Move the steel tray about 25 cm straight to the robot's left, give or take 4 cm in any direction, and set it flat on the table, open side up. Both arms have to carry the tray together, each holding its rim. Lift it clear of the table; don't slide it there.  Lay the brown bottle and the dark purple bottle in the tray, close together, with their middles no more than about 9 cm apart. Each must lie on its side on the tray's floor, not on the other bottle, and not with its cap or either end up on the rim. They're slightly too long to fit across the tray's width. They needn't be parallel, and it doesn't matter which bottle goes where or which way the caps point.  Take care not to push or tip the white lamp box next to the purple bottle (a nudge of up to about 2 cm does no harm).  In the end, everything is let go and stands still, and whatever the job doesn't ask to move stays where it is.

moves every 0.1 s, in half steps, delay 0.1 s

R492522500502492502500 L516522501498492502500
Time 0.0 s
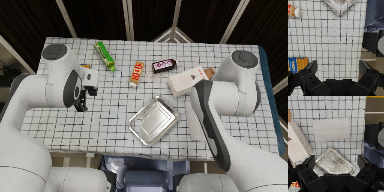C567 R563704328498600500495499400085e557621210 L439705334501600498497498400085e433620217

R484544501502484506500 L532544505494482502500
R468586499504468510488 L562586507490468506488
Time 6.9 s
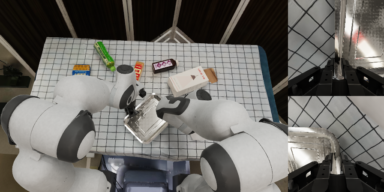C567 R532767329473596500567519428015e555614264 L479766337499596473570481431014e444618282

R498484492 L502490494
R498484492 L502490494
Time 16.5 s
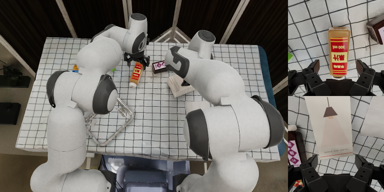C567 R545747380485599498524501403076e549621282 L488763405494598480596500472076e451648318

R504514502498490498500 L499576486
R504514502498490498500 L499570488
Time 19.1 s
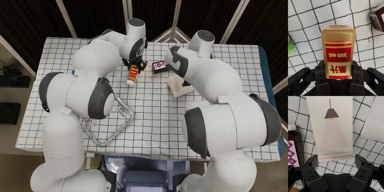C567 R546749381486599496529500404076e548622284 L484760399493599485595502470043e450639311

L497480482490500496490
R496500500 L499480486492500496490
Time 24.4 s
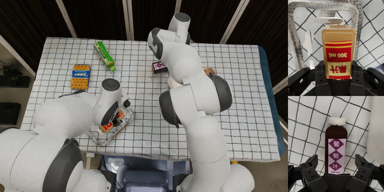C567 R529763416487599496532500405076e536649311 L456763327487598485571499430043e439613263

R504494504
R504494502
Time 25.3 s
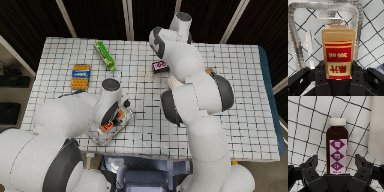C567 R530762417486599496529500404076e537649311 L456763327486598486571500429043e439613263

R486564495500508498500 L502564504
R488580497 L504574502
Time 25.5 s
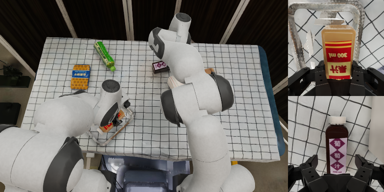C567 R529764416486599496528500404076e537650312 L455764328486598487570501429043e440613265

R492574496 L506568500496496500490
R496564500 L506558502496496500490
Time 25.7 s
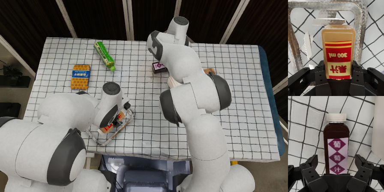C567 R527769416486599495527499404076e537652313 L455769327486598488570501429043e440614270

R498540502502502500460 L504540506496496500519
R498520506502502500460 L502526510498496500519
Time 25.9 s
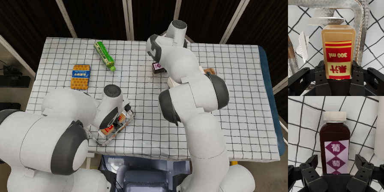C567 R527774415487599495527498404074e536654314 L456773326486598487570500429043e440615274

R498506508504502502460 L501514514498496500519
R496502510504500502460 L501510512498496500513
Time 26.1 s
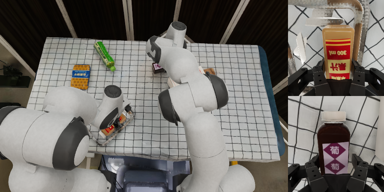C567 R527775415487599495526498404058e536655314 L456774327486598487570500429053e441616276

R496502508502500502460 L498512508
R498506502502500502460 L498512504
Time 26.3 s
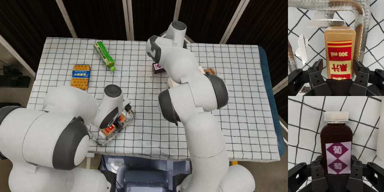C567 R527775415487599496526499404046e536655314 L456773327487598487570500429062e441616276

R498506502502500502460 L498514504
R498506502502500502460 L498514504
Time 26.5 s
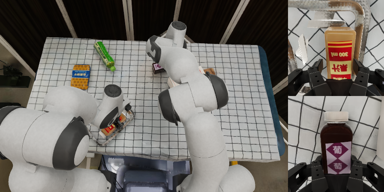C567 R527775415487599496526499404046e536655314 L456773327487598487570500429062e441616276

R498506502 L498514504
R498506502 L498514504
R498506502 L498514504
R498506502 L498514502
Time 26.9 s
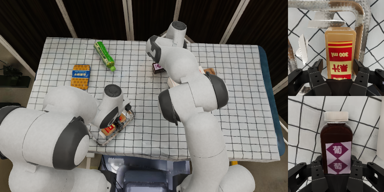C567 R527775415487599496526499403046e536655314 L456774328487598487570500429062e441616277

R498480502 L496486496
R498456502 L496456490
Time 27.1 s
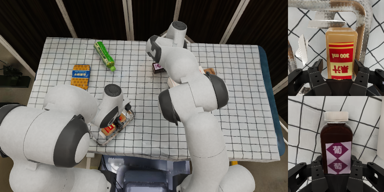C567 R527775416487599496525499403046e536655314 L456774328487598487571500429062e441616278

R494422496 L493416488
R490388490 L492380490
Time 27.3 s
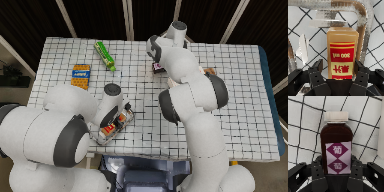C567 R527775416486599496525500403046e536654314 L456773328487598486572500431062e440616276

R475382471 L458366498
R463388446 L424366503
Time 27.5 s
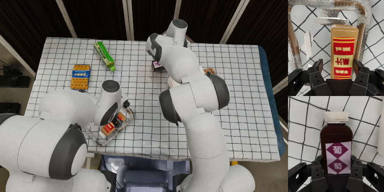C567 R526770417485599498526502403046e536652313 L454766329486598485573500432062e440614269

R473420441496500494490 L380392509502504500508
R489448444494500492490 L350420511500504498508
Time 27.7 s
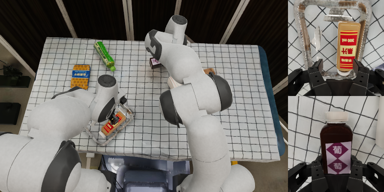C567 R522763417483599499526504404046e536649311 L449757331485598486573501431063e438613259

R506468456494500492490 L332444510498504498511
R519476467494500492490 L330458510496506498505
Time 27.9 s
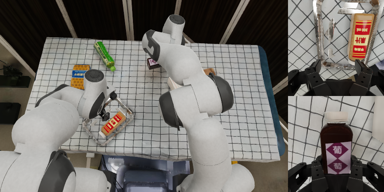C567 R519761414483599499526503404046e536646308 L437751333485598487573502432071e436612253

R523476473496502492490 L334462514496506498508
R521472477496500492490 L339460519496506498500
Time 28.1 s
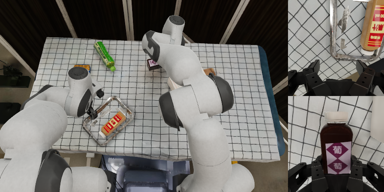C567 R520761413483599498526502404046e536646308 L424749335486598487573502432075e434612251

R517470479496500492490 L347460523494506498508
R515468479498500492490 L353464525494506498500
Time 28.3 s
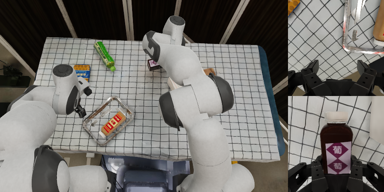C567 R520762413483599498526502403046e536646308 L411746337486598488574503432080e433612251

R515468479498500492490 L385474521494508498505
R515468479498500492490 L415482518492508496500
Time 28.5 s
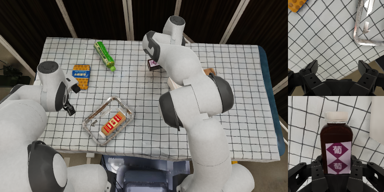C567 R520762413483599498526502403046e536646308 L399743339485598488574503433083e431612252

R515468479498500492490 L456492508492508496500
R515468479498500492490 L484496503492508496500
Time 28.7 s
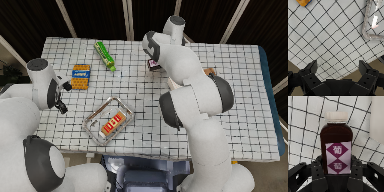C567 R520762413484599498526502403046e536646308 L392741340486598488574503433085e430612254

R511470481498500494490 L500498500494508498500
R505478484 L506498496494506498500
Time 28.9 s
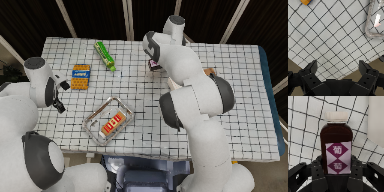C567 R522760412486599498526502404046e536644307 L390742341486598488574502432085e430612256

R501488488 L506496496494506498500
R502498492 L506496496496506498500
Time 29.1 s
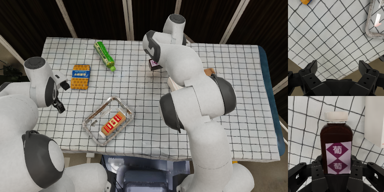C567 R522758411486599498526501404046e536643306 L390742341485598487573502432085e430612256

R502504494 L506496496496506498500
R502504498 L506496496496506498500
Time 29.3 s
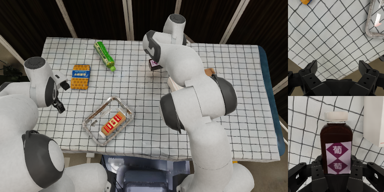C567 R522757411486599497526501404046e536642305 L390742341485598487573502432085e430612256

L508496496496506498500
L508496496496506496500
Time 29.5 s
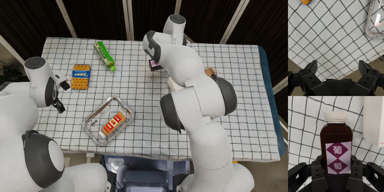C567 R522758410486599497526501403046e536642305 L390742341485598487573502432085e430612256

L508496496496506498500
L508496496496504498500
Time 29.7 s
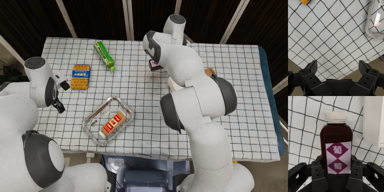C567 R522758410486599497526501403046e536642305 L390742341485598487573502432085e430612256

L508496496496504498500
L506496496496504498500
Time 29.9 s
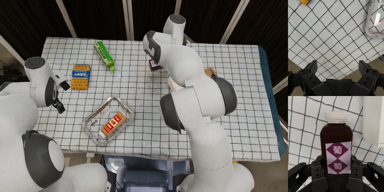C567 R522758410486599497526501403046e536642305 L390742341485598487573502432085e430612256

L506496498496504498500
L506494498496504498500
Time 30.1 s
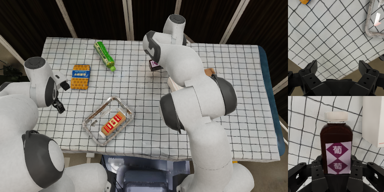C567 R522758410487599497526500404046e536642305 L390742340485598487573502432085e430612256

L506496498496504498500
R479500487500496500490 L508496498496504498500
R461500472500494500490 L508496498496504498500
R425498441500488500490 L508496498496504498500
R400496412500484500490 L508496498496504498500
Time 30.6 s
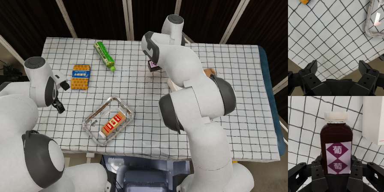C567 R519758409487599496528500404046e535642305 L390742340485598487573502432085e430612256

R379492389500480502490 L508496498498504498500
R370490378502478502490 L508496498498504498500
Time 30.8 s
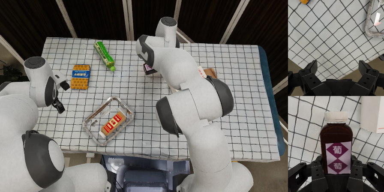C567 R512758403488599494532498405046e532640302 L390742340485598486573501432085e430612256

R368488372504476504490 L508496498
R372488372504476504490 L508496498
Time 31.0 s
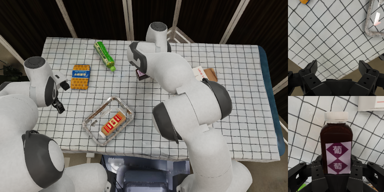C567 R501758395489599493538498408046e530637298 L390742340485598486573501431085e430612256

R378488373504476504490 L508496498
R380488375504478504490 L508496498
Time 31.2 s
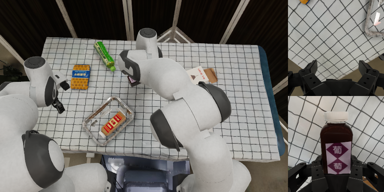C567 R490757386489599492544498410046e528634293 L390742340485598486573501431085e430612256

R380488379504478502490 L508496498
R380490381504478502490 L508496500
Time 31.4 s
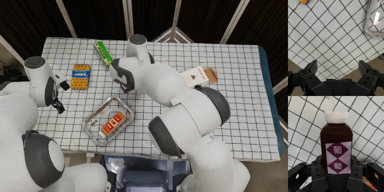C567 R480757376489599491550498413046e526632289 L390742340485598486572501431085e430612256

R379490383504476504490 L508496500
R377490384504476504490 L506496502
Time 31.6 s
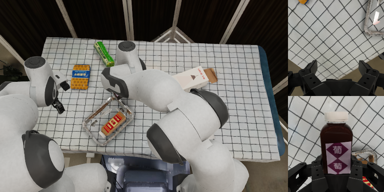C567 R470756367490599490555497416046e525631286 L390742340485598486572501431085e430612256

R377490386504478504490 L506496500
R377490387504478504490 L506498500
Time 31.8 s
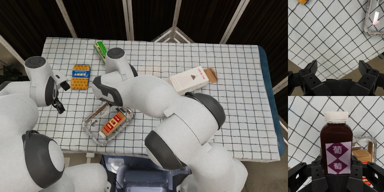C567 R460756358491599489560497420046e523630282 L390742340485598486572501430085e430612256

R389498399504478504490 L506498500
R400504412504480504490 L506498500
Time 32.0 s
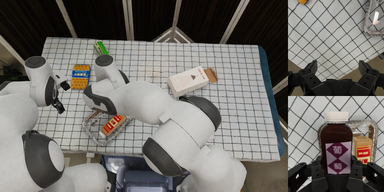C567 R451755349491599489565497424046e521630280 L390742340485598486572500430085e430612256

R429520441504486504490 L506498500
R452536468504492504490 L506498500
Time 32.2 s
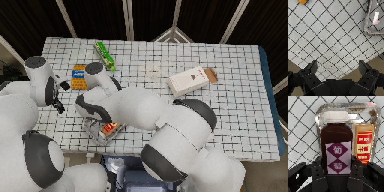C567 R443755341492599489569497428046e519630278 L391742340485598486572500430085e430612256

R474556493504498504490 L504498500
R486570505 L504498500
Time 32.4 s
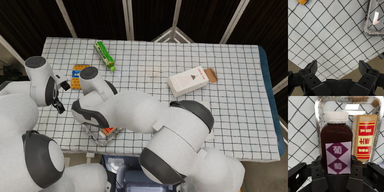C567 R440756338492599489571498429046e518630277 L391742340485598486572500430085e430612256

R490578508 L504498500
R490580506 L504498500
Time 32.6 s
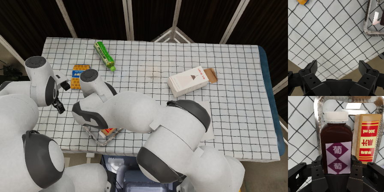C567 R440761338492599489571498429046e516632278 L391742340485598486572500430085e430612256

R488572505 L504498500
R486566505500500506490
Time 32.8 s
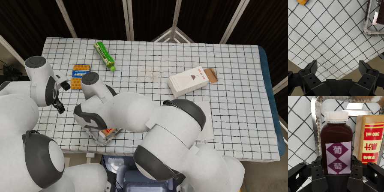C567 R440766338493599490571498429046e514634279 L391742340485598486572500430085e430612256

R484554507500500508490
R482546507500500508490
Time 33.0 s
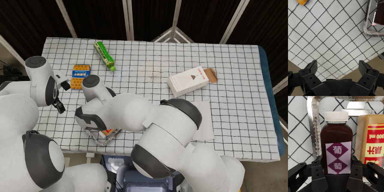C567 R441770338494599490571498429046e512636280 L391741340486598486572500430085e430612256

R482530509500500508517
R482520509498500508517
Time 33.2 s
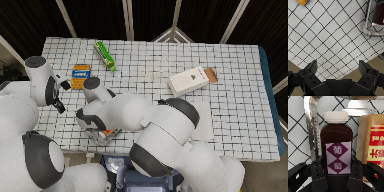C567 R441773338494599491571498429046e511637281 L391741340486598486572500430085e430612256

R480512509498500508517
R480510507498500508511
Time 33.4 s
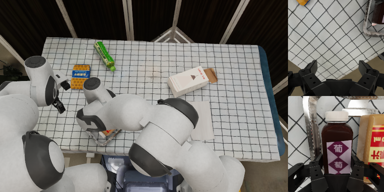C567 R441774338494599491570498429056e511638282 L391741340486598486572500430085e430612256

R484514505498500508500
R488516501498500506500
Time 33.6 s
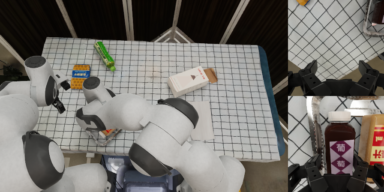C567 R440773339493599491570499429063e511638282 L391741340486598486572500430085e430612256

R490516500496500506500
R490516500498500506500
R490516500498500506500
R490516500498500506500
R490516500498500506500
R490516500498500506500
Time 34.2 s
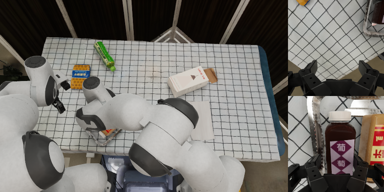C567 R440773339493599491570499429063e511638282 L391741340486598486572500430085e430612256

R500494494498500506500
R513472487
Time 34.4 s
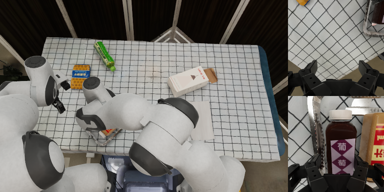C567 R439773339492599491570499429063e511638282 L391741340486598486572500430085e430612256

R515432487
R515396487
